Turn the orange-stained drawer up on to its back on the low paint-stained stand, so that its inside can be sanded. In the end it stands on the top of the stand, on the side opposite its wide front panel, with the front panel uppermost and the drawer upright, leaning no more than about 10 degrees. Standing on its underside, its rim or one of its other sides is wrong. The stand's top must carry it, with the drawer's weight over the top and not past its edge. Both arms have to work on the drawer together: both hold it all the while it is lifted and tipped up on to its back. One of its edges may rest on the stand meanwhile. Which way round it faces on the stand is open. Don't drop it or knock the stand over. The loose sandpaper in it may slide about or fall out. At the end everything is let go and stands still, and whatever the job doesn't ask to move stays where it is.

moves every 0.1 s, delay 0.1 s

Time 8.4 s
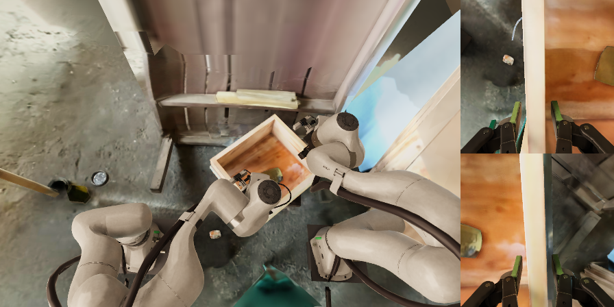C565 R577758371489598515579500561046e619649256 L514758314488598514579501562045e427681231

R499505501500499500460 L494507506501501500460
R499504500500499500460 L494505506501501500460
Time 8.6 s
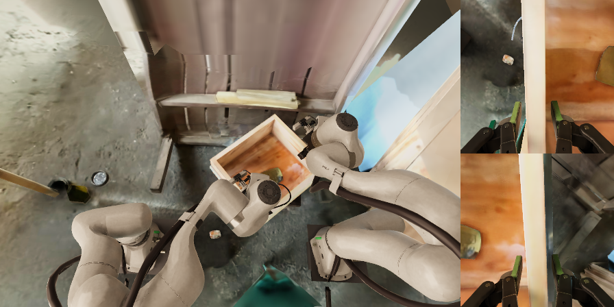C565 R577759371489598515579500561044e619649257 L514759314488598513578501562044e427681231

R499502500500500500460 L494503506501501500460
R499501500500500500468 L494503506501501500468
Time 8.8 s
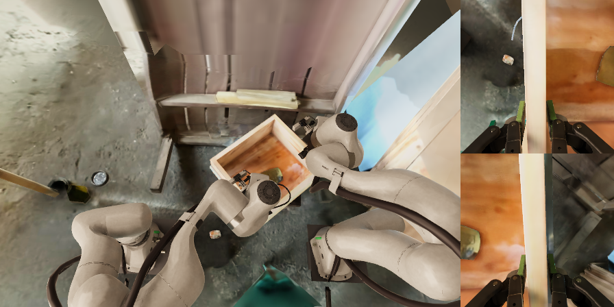C565 R577760371489598515579499561028e619649258 L514759314488598513578501562028e427681231

R499500500500500500478 L494503506501501500477
R499500499500500500479 L494503506501501500479
